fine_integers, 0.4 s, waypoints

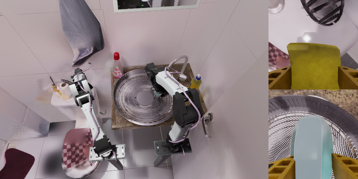R 318 -175 132, 19 -40 -90, -93 -37 -3, 44. L 490 388 -85, 12 15 -98, 71 -70 -2, 61. Camera -171 36 930, 54 -3 -84, -8 -100 -1
31845,-17521,13170,23570,-16180,5660,4362,48973,38795,-8542,-28048,-11759,-2583,6055

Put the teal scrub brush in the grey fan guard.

35985,-13592,11638,24218,-15551,6180,3334,48854,38763,-8742,-28062,-11740,-2487,5058
